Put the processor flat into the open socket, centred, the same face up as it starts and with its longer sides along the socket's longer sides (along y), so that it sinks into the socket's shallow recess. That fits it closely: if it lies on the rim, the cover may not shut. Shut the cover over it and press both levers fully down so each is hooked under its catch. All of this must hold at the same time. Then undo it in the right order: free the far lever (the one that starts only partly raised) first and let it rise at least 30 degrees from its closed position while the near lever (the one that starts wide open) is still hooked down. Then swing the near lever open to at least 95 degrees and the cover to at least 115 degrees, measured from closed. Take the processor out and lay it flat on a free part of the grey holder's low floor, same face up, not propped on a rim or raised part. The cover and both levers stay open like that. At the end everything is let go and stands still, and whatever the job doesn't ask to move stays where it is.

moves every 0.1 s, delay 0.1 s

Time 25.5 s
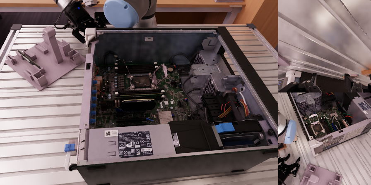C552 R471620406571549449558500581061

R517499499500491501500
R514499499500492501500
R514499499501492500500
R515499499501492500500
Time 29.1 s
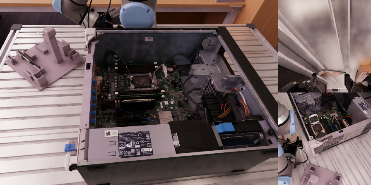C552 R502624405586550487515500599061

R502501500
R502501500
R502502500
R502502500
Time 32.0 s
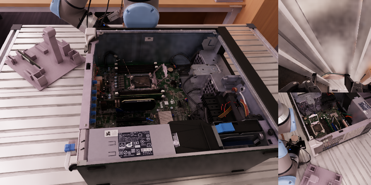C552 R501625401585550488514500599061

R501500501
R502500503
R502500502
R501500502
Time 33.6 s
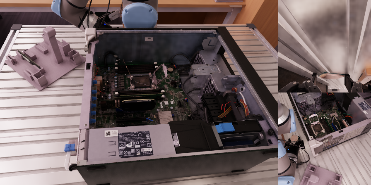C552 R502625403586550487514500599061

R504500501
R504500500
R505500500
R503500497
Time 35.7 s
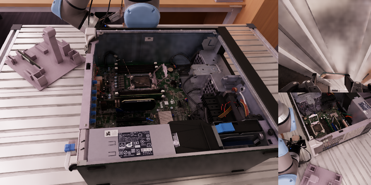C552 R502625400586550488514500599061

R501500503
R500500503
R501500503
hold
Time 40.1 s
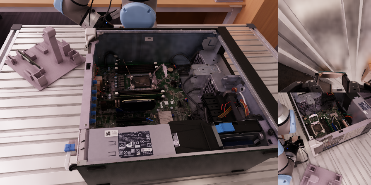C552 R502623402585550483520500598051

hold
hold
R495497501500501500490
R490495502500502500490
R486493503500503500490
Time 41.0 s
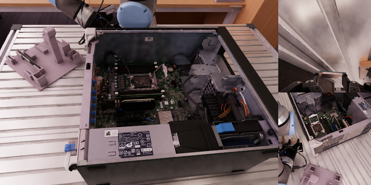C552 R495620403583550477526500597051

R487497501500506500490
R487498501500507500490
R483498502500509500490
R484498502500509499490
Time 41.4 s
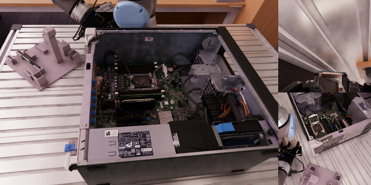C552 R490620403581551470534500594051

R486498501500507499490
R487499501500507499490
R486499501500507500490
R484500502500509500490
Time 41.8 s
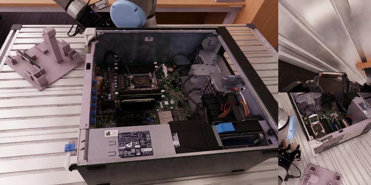C552 R485619404578551463543500590051

R484500502499508500490
R486500501499507499490
R486500501500507499490
R486500501500507499490
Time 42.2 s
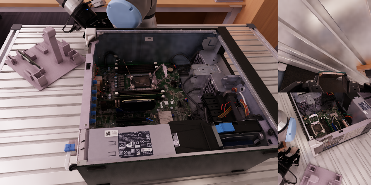C552 R479619405574550456551500586051

R484501502500508500490
R483501502499508500490
R485501502500507500490
R486501502500507499490
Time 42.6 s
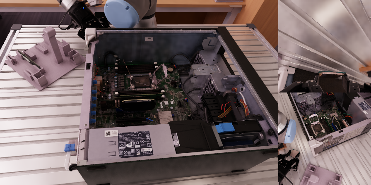C552 R473619405570550449559500581051

R488501502500506499490
R488502502500506500490
R489502502500505500490
R490502501500505500490
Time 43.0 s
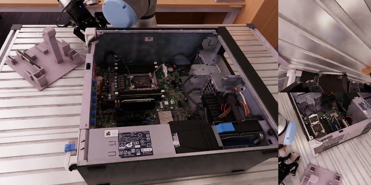C552 R469620406566551444565500576051

R490501501499505499490
R491501501500504500490
R494501501500503500490
R496501501
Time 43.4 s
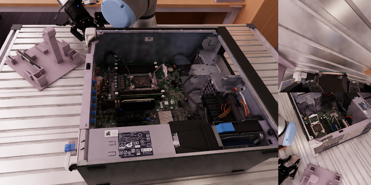C552 R466620406563551441568500573051

R495502501500502500490
R494503501500502500490
R495503500499503499490
R497502500
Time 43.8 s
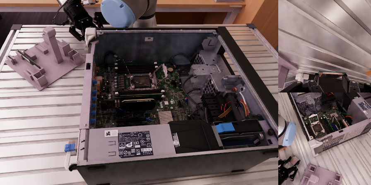C552 R464621407561550439570500571051

R498502500
R498503500
R498504500
R499504500
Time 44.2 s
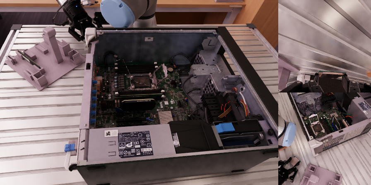C552 R463621407561550439571500571051

R499503499
R499503499
R499503499
R499503500
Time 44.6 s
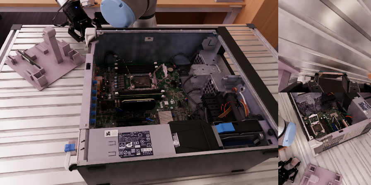C552 R463622407561550439571500571051

R499503500
R499503500
R499503500
R500503500
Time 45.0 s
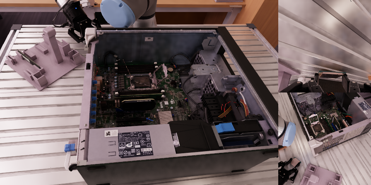C552 R463623407561550439571500571051

R500503499
R500503499
R500503499
R501502500
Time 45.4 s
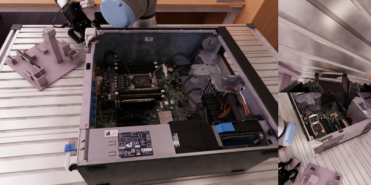C552 R462624407561550439571500571051

hold
hold
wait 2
R500500499500501500537
R500500499500501500537
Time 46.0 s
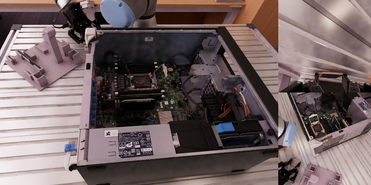C552 R463624407561550438571500570055

R500500499500500500537
R499500500500500500529
R500500500500500500517
R500500500500500500505
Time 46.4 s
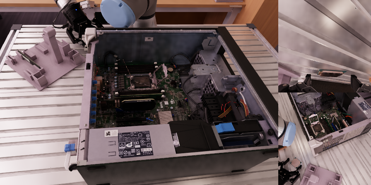C552 R463624407561550438571500570087

hold
hold
hold
hold
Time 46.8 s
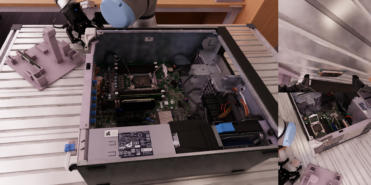C552 R463624407561550439571500571087

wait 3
R500495501506502505500
R499489501512503511500
R499490501511502510500
R499494500511502510500
R500497500512502510500
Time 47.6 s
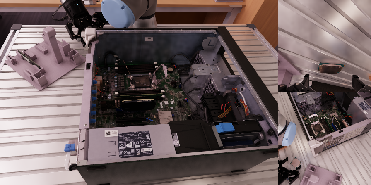C552 R463622407554563444573500569087

R500496500517504514500
R499496500518503514500
R500496500518503515500
R499496501518503515500
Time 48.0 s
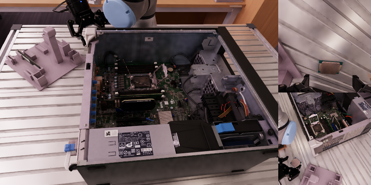C552 R462620407536584460576498565087

R500496501518504515500
R499496501518504514500
R499496500518503515500
R499496501518503515500
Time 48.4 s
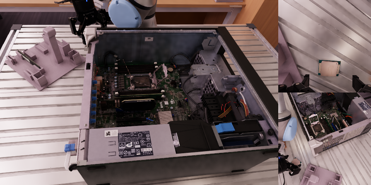C552 R462619407521595476579498562087

R500496500518503515500
R500495501518503514500
R500497500513502511500
R499498500509502508500
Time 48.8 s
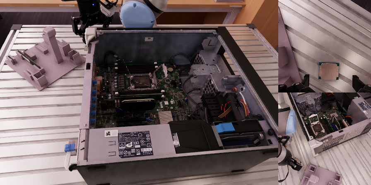C552 R462617408503600497581499559087

R500499500504501504500
hold
hold
hold
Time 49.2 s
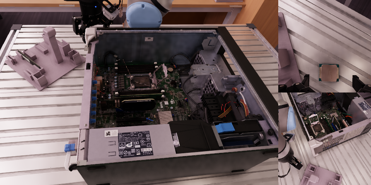C552 R462617408500600500581500558087

hold
R500504500500500500476
R500508500500500500476
R500511500500500500476
R500510499500500499492
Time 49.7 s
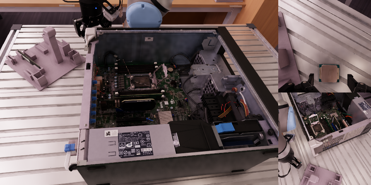C552 R462619408499600500581500558063

R500509499
R500508499
R501508500
R501507500
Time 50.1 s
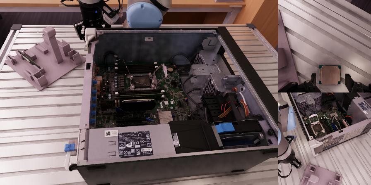C552 R462622407500600500581500558063

R501506500
R500505500
R500505500
R500505500
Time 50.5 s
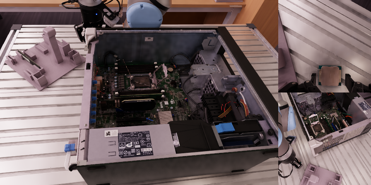C552 R462624407500600500581500558063

R500505500
R500504500
R501504500
R501503500
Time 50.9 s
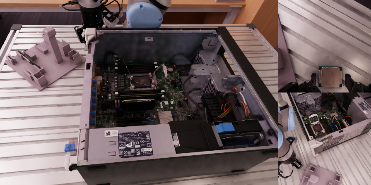C552 R462625407500600500581500558063

R501503500
R500503500
R500504500
R500504500
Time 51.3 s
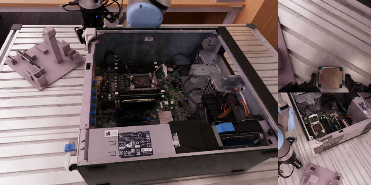C552 R462626407500600500581500558063

R501504500
R501503500
R501503500
R500503500
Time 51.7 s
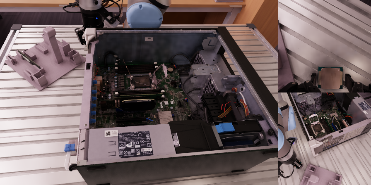C552 R462627407500600500581500558063

R500502500
hold
hold
hold
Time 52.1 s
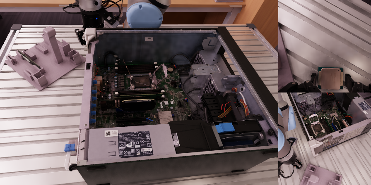C552 R462627407500600500581500558063

R500501500500500500460
R500500500500500500460
R500500500500500500460
R501498500500500500460
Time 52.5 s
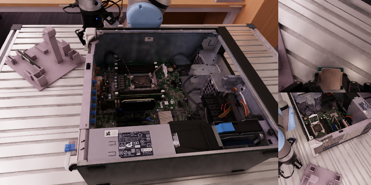C552 R462627407500600500581499558051

R500499500500500500460
R501499500500500500460
hold
hold
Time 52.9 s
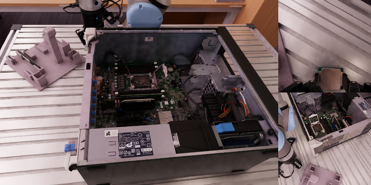C552 R462627407500600500581499558051

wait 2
R499494500
R499488500
R499485500
R500491500
R500496500
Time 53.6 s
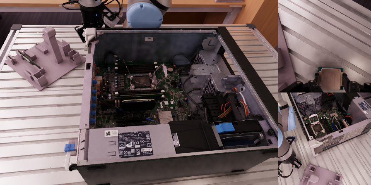C552 R462623407500600500581500558051

hold
hold
hold
hold
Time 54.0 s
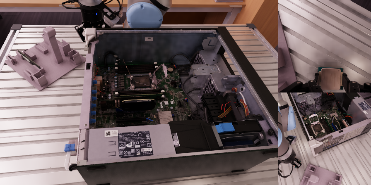C552 R462623407500600500581500558051

R500494500
R501488499
R501485499
R503486497
R504486496500501500490
